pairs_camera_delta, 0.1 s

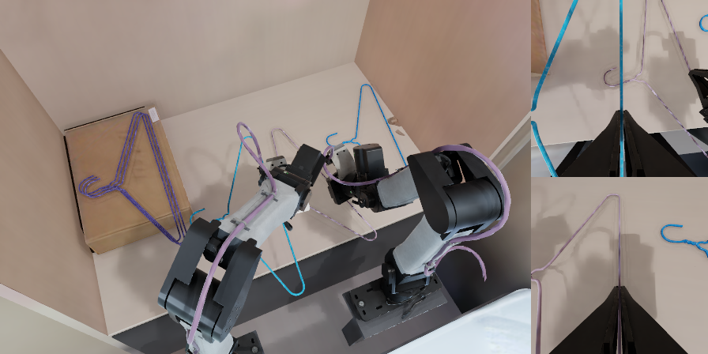R 172 9 1040, -39 -11 92, 85 -43 31, 3. L 27 61 914, -11 13 99, 96 -23 14, 4. Camera 945, 0 -51 -86

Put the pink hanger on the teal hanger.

R: position x=-2 y=-36 z=-18 rotation rx=+6.3 ry=-0.6 rz=+1.0 grip=-3 | L: position x=+0 y=+1 z=+1 rotation rx=-0.2 ry=-0.1 rz=+0.7 grip=-4
